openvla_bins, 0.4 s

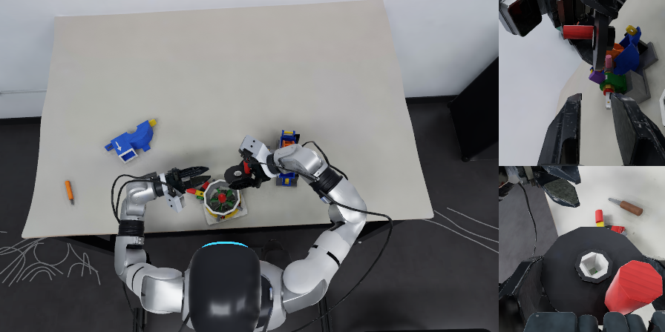R -32 25 935, -79 26 55, 28 -65 71, 70. L -113 20 938, 95 -27 18, 9 77 63, 22. Camera 1051, -1 -34 -94

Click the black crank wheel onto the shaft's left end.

119 125 129 125 123 120 177 129 127 128 128 128 128 67
